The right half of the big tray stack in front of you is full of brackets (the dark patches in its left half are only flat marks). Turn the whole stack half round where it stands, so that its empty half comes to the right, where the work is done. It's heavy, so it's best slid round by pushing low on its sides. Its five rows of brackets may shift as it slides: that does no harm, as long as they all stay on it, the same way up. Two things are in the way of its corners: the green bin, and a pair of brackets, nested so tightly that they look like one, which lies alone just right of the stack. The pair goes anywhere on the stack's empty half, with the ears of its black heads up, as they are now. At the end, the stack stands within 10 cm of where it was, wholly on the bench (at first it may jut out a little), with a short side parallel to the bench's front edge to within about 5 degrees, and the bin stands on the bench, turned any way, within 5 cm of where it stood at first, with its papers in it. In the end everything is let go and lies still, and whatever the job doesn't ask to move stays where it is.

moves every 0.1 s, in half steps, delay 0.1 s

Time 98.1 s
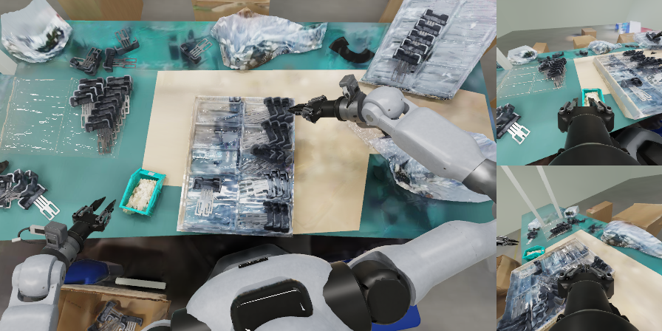C573 R536736374434567534562522575002e638661280 L396750304519566572597500474033e388674163

R560590556487532487500 L516566545
R550612540485532486500 L509552524
R532624524485530486500e466492555 L500528510
R525626519487530485500e458496561 L502512501
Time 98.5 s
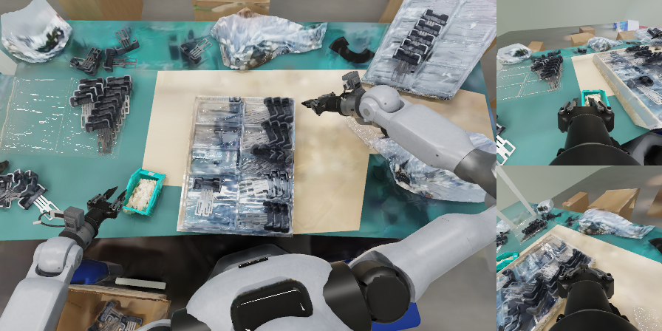C573 R546756384450576542580523556000e633661288 L399759311520567572596500473033e380670175

R514616511488526483500
R504604511489522484500
R486572505493512492500
R473546502
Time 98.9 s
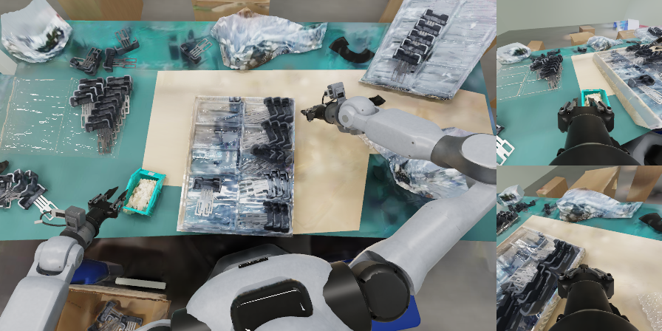C573 R547775386463582543589518542000e625662298 L399760311520567572596500473033e380670176

R483520502
R492504501
R500496503
hold
